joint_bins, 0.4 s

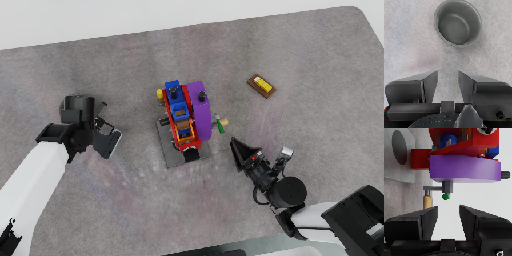R joints 20 106 16 88 -6 90, 361 -145 120, 90 44 -3, 3 1 100, 32. L joints -13 113 87 -36 -20 123, 483 252 90, 49 23 -84, 70 -68 22, 29. Camera 162 1 748, 38 -6 -92, -16 -99 0

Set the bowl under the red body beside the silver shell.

116 119 136 96 124 137 90 139 135 135 131 132 136 79
